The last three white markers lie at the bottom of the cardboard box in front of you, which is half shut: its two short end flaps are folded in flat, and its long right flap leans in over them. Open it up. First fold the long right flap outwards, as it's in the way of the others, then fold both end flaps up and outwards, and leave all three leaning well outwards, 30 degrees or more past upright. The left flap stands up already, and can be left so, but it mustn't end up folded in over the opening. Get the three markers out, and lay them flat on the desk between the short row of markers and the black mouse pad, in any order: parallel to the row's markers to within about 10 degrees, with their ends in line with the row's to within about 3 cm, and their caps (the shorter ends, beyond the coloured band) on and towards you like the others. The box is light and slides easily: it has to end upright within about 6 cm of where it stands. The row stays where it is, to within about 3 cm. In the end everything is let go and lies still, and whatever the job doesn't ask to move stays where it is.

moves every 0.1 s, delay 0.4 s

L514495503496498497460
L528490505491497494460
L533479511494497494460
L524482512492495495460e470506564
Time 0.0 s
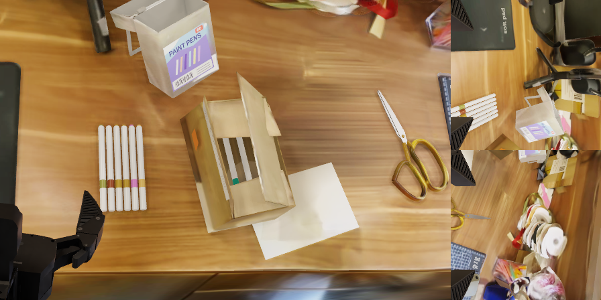C565 R655650324466559573589497545108e659661221 L487686307508557582600497492108e477675182

L528486509487494494469e454497560
L533484507485494492479e451492561
L538487504481494491490e429477564
L540493502478494491500e408455572
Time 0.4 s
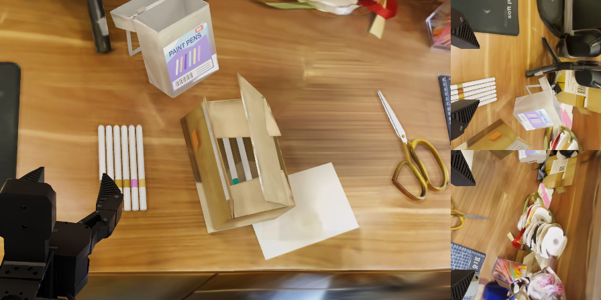C565 R655650324466559573589497545108e659661221 L499682310510563577599489496056e476679200

L535501499479496495500e416444570
L533500500482496496500e435436572
L533495504486496496500e459437571
L530492506490497496500
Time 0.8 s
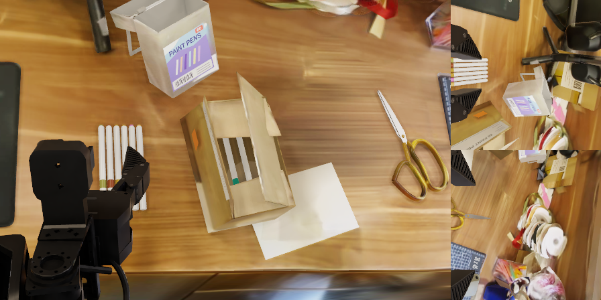C565 R655650324466559573589497545108e659661221 L511674314514570570597477504041e460673216

L530492507491498497500
L532492509491498496500e508466549
L532491510492498496500
L533495511493499497500
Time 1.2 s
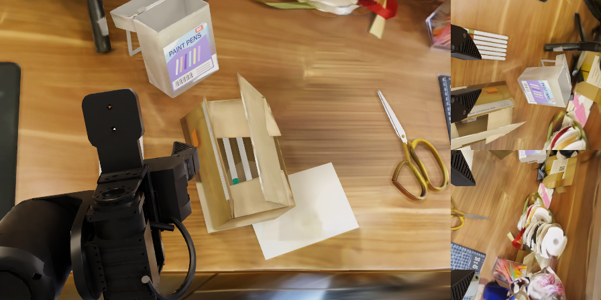C565 R655650324466559573589497545108e659661221 L524672315518582554594470515041e441653241

L533500511493500498500
L529501511494500498500
L517501508496500499500
L514502506497500499500e507485514
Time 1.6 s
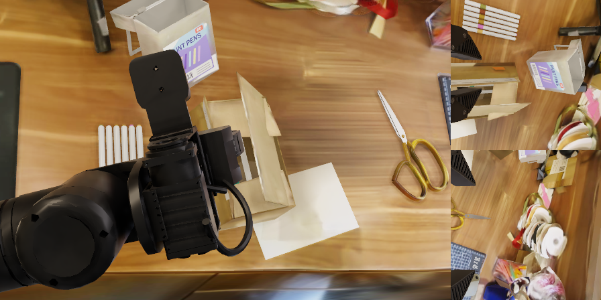C565 R655650324466559573589497545108e659661221 L538670318522587543591466522041e445643258

L515504506497501500500e506481515
L514503507
L511503506498500500500
L509502504e504486509
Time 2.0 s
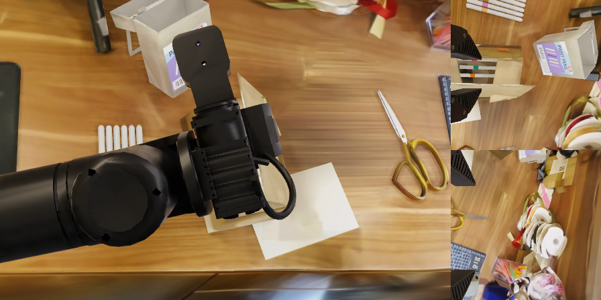C565 R655650324466559573589497545108e659661221 L548671321525589537590465524041e453640266

L508501504499500499500e501481509
L505501505
L505502504499500501500
L507502503498501500500e503485507
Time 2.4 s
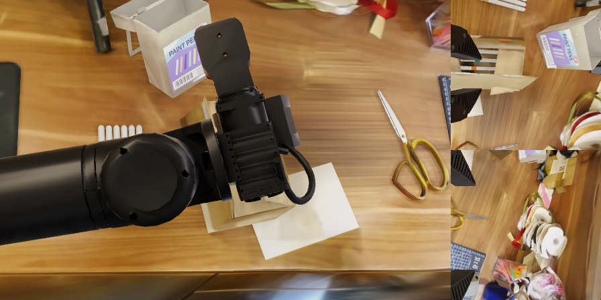C565 R655650324466559573589497545108e659661221 L553672323526590534591465524041e456636271

L506501503e501481507
L500500504
hold
hold
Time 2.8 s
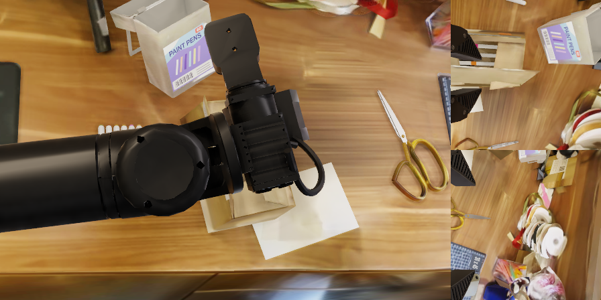C565 R655650324466559573589497545108e659661221 L556672324527591531591465523041e456631273

hold
hold
L502515502
L504530503500502500500
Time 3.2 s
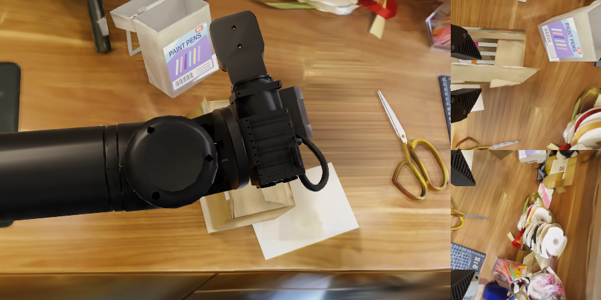C565 R655650324466559573589497545108e659661221 L556672325526591532591465523041e457628274

L502526499
L501525500
L504530503500502500500e502504500
L501527499e501500501
L508507501
L518494505
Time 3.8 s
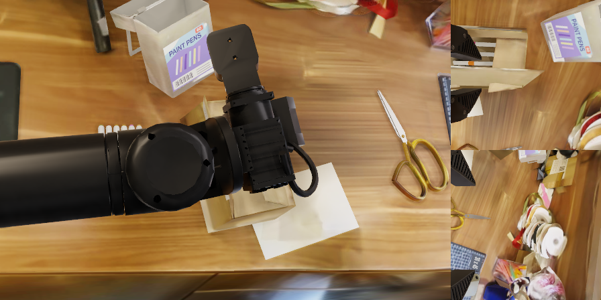C565 R655650324466559573589497545108e659661221 L558681326528590533591464522041e457630274

L523489505
L523486506
L528488507
L530494508
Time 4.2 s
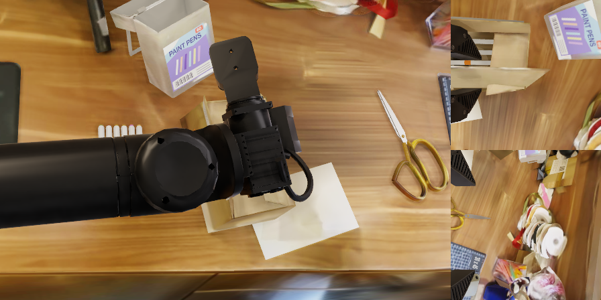C565 R655650324466559573589497545108e659661221 L562687326528591531592465520041e461631276

L529504508
L527511507e528497508
L523518506e524499505
L517520505
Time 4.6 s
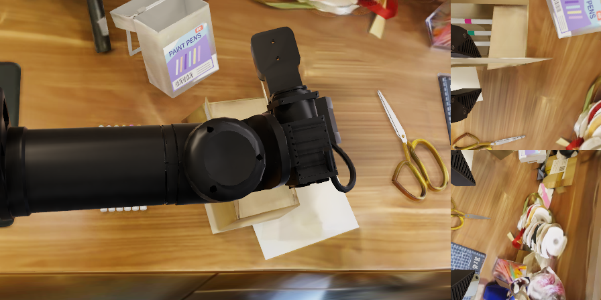C565 R655650324466559573589497545108e659661221 L573683329528591531592465520041e471629280

L509515503
L493491499496501500500
L481470497493502498500
L485472503497501498500
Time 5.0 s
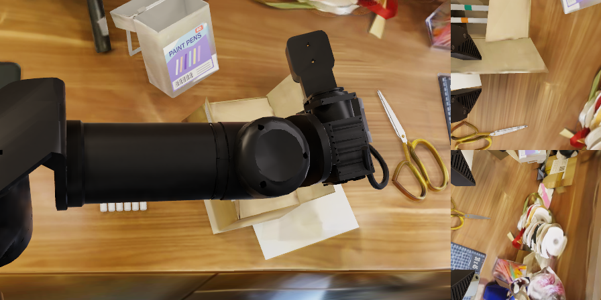C565 R655650324466559573589497545108e659661221 L583689332528591531592465520041e479628283

L496489501
L501500497
hold
hold
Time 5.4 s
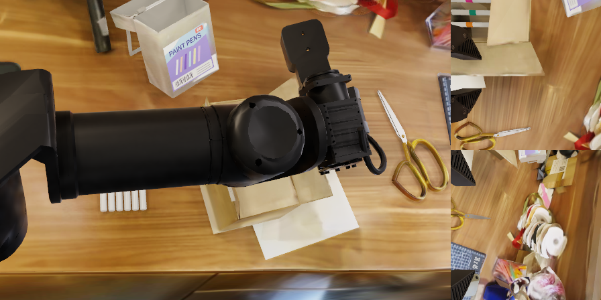C565 R655650324466559573589497545108e659661221 L579682332530592526591465521041e478627283

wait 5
L485502495495500500460
L471503490491501500460
L471502494493500500470
L473503492493501499490
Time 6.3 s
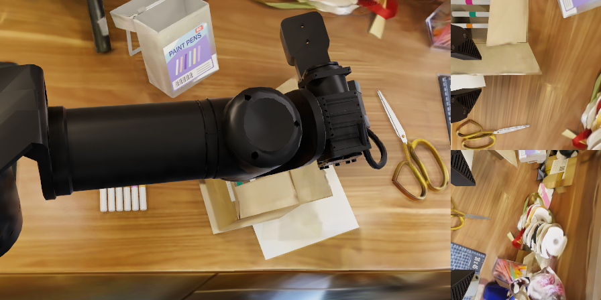C565 R655650324466559573589497545108e659661221 L578682330530593523592465521036e475626282

L470505489491502499500
L473505494492500499500
L484516495493500499500
L489529493492502499500
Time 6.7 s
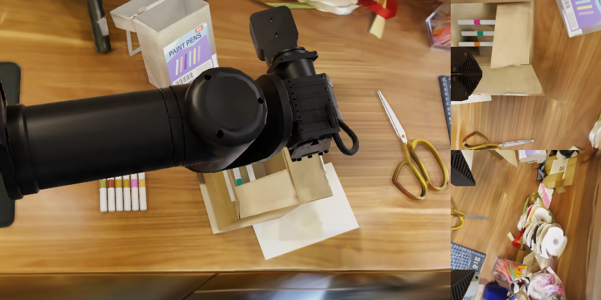C565 R655650324466559573589497545108e659661221 L568683326530594513592467523000e469627280

L493524495494501499500
L496524498496500499500e502518495
L501530496495501498500e507522495
L501525495495501499500
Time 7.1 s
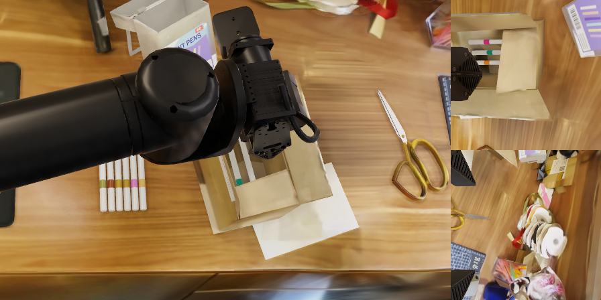C565 R655650324466559573589497545108e659661221 L561689323532595501592469524000e463629278

L501507495
L503496493
L503486490
L502478490
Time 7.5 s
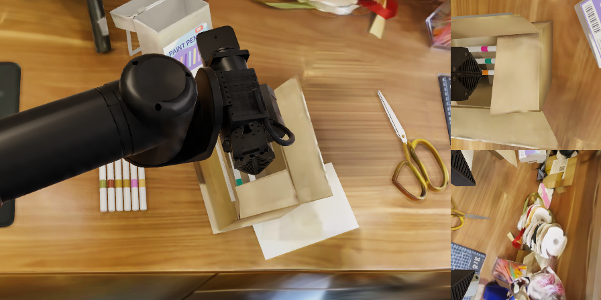C565 R655650324466559573589497545108e659661221 L560700321533594494592469525000e464634276

L503473489
L504472487e496499499
L506477479e496502497
L509482473
